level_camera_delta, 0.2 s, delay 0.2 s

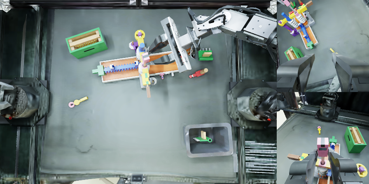R 24 490 135, -81 52 -27, -32 0 95, 20. L -315 397 21, 68 73 -1, -30 27 -92, 32. Camera 717, 0 100 7, 100 0 0

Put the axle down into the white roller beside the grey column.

R500513499500500500496 L500500500500500500501
